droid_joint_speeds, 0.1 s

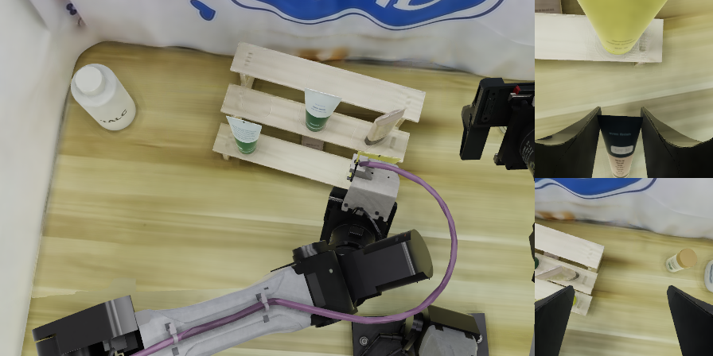R joints -17 58 74 -50 -14 -10, 277 -275 298, 83 0 -56, 1 -100 1, 87. L joints -74 97 65 -25 -34 -48, 181 -127 88, 66 -26 -70, -30 -95 8, 37. Camera 80 6 905, 20 -1 -98, -3 -100 0

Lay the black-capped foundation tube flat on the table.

[0.00, 0.00, 0.00, 0.00, 0.00, 0.00, 0.00, -0.03, 0.12, -0.48, 1.04, -0.32, 0.25, 0.70]
